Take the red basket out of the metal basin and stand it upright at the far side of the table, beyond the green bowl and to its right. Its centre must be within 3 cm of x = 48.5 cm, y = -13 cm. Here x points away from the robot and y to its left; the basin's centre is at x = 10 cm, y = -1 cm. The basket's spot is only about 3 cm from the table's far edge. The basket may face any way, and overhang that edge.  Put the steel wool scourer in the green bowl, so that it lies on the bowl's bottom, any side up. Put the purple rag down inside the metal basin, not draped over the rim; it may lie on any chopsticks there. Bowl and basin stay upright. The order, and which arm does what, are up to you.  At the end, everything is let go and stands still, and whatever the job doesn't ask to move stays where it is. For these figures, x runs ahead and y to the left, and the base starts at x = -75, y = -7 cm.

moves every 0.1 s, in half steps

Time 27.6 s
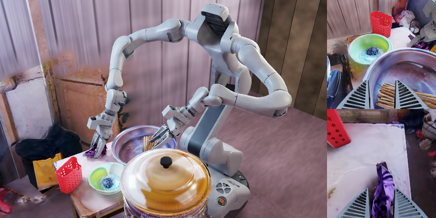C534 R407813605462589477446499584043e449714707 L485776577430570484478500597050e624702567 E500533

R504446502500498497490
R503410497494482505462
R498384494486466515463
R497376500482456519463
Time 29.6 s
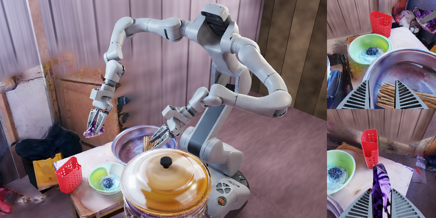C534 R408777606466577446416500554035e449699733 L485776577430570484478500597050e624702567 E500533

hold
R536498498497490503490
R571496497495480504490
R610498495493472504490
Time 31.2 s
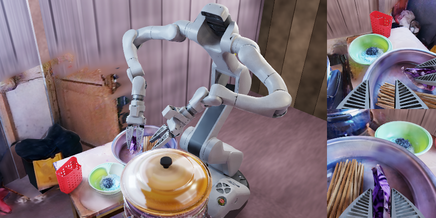C534 R459802603491573432401499512048e459719740 L485776577430570484478500597050e624702567 E500533

R507506499500500500540
R506506500500500500540
R504506502500500500540
R505506503500500500534
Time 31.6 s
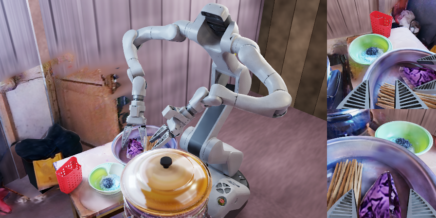C534 R459802603491573432401499513107e459719740 L485776577430570484478500597050e624702567 E500533

R504504502500500500517
R501502502500500500507
hold
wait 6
R502474509
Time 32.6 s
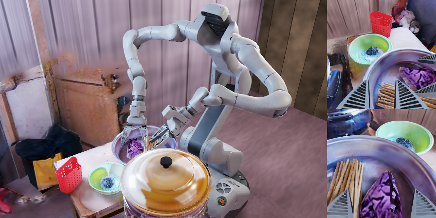C534 R460802603491573432401500512119e459718741 L485776577430570484478500597050e624702567 E500533

R503448519496500501500
R496418532491500502500
R495408549489500502500
R489412567484500503500
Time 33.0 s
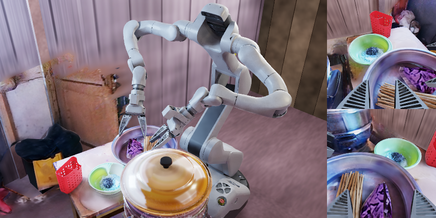C534 R458785605489567427401497512119e460709749 L485776577430570484478500597050e624702567 E500533

R511436607485500497500e661564646
R510440631483500496500e691574660
R476438661485510497500e713556676
R439466671494518500500e690526661
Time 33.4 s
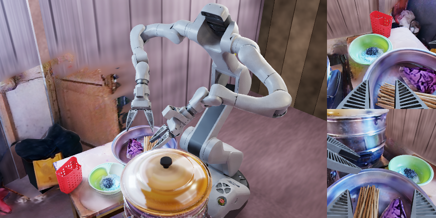C534 R468773604497556418400501504119e471718757 L485776577430570484478500597050e624702567 E500533

R421494669504520502500e656500637
R427522651510518502500e616482606
R459538609513514500500e572480565
R501538550510506494500
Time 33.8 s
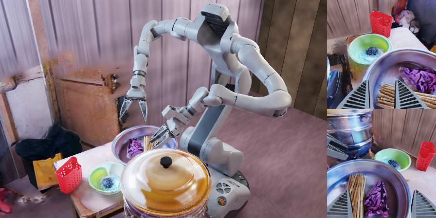C534 R459773623489558419401499512119e488718772 L485776577430570484478500597050e624702567 E500533

R505512509
R497502503
R497502503
hold
hold
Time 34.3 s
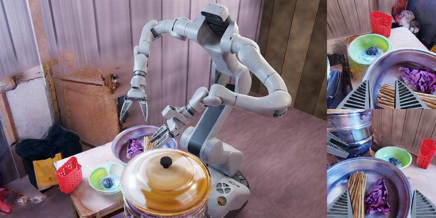C534 R459774624489559420401499513119e488718772 L485776577430570484478500597050e624702567 E500533

hold
hold
hold
hold
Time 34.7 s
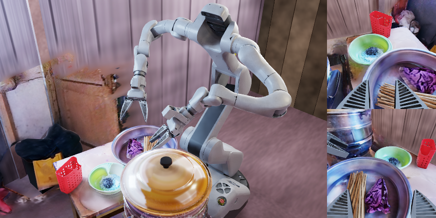C534 R459774624489559420401499513119e488718772 L485776577430570484478500597050e624702567 E500533

hold
hold
hold
hold
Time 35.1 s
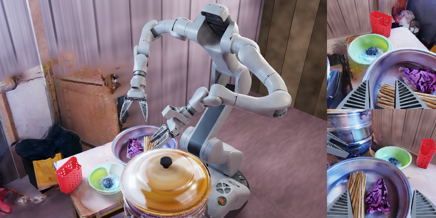C534 R459774624489559420401499513119e488718772 L485776577430570484478500597050e624702567 E500533

hold
hold
hold
hold
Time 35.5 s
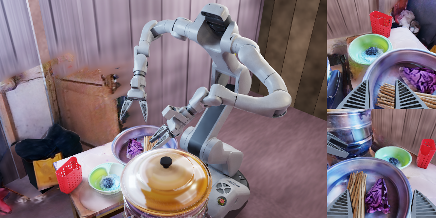C534 R459774624489559420401499513119e488718772 L485776577430570484478500597050e624702567 E500533

done
